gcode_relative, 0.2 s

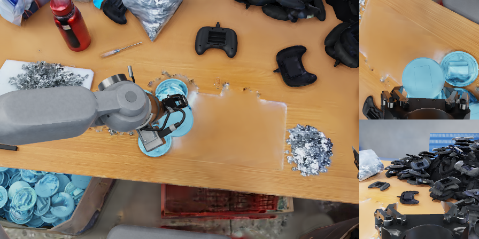R 415 -447 169, 88 36 -29, 38 -92 1, 88. L 467 23 89, 29 -26 -92, -46 81 -37, 82. Camera 113 -35 1142, 31 3 -95, 11 -99 0

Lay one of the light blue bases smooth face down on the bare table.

T1 G91 G1 X0.0 Y0.1 Z-0.6
T2 G91 G1 X-0.6 Y-3.3 Z17.9 A-4.3 B-3.2 C-3.5 S74.8
